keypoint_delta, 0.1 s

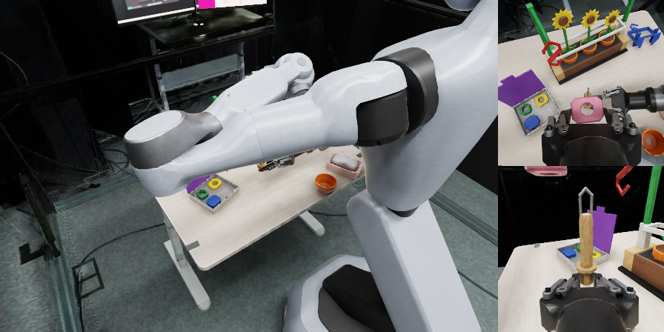R 35 758 823, -89 34 -29, -31 1 95, 22. L 47 585 775, -15 89 43, 94 -1 34, 59. Camera 825, -1 67 74, 100 1 0

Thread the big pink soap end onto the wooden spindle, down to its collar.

R500500500493500521507500479 L504501501494500498506499506
